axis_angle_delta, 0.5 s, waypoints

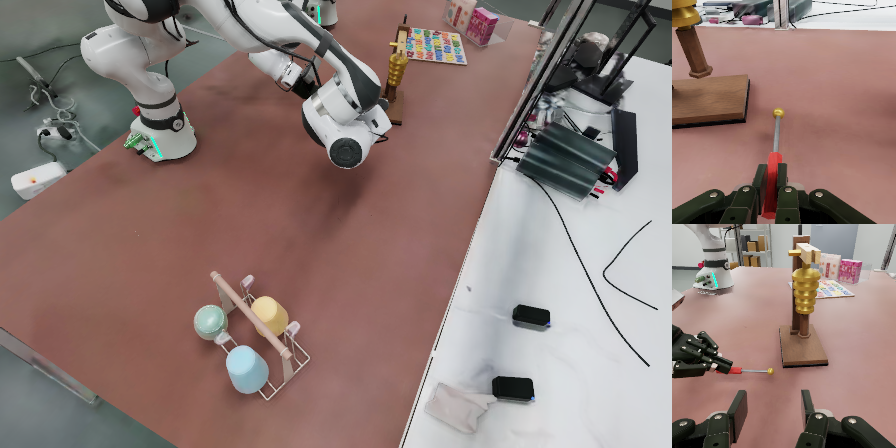R 568 -298 192, -21 89 -40, 97 24 1, 49. L 396 -122 53, 83 20 -52, 22 -98 -3, 14. Camera 848 -1136 859, -22 56 -80, 89 45 7

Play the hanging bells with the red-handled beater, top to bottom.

right position: 0.0 0.0 0.0; gripper: 5.0
left position: 0.7 -0.7 -2.3; rotation: -0.75 -0.60 -0.26 2.2; gripper: 0.0
